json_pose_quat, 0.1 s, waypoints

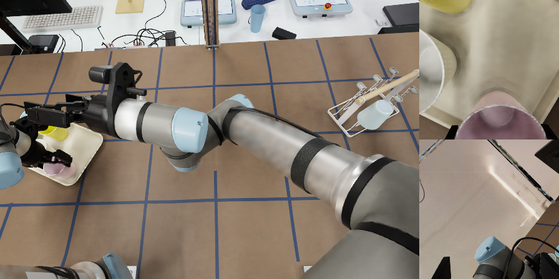R 442 317 431, 26 97 0, 68 -18 -71, 88. L 435 536 68, 1 0 -100, 9 -100 0, 77. Camera 181 -22 795, 42 4 -91, -2 -100 -5
{"right": {"position": [0.442, 0.317, 0.431], "rotation": [0.613, -0.684, -0.180, -0.352], "gripper": 0.088}, "left": {"position": [0.435, 0.536, 0.068], "rotation": [0.002, -0.999, -0.044, -0.004], "gripper": 0.077}}

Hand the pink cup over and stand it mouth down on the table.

{"right": {"position": [0.442, 0.317, 0.430], "rotation": [0.612, -0.683, -0.183, -0.354]}, "left": {"position": [0.435, 0.534, 0.070], "rotation": [0.000, -0.999, -0.044, -0.001], "gripper": 0.037}}
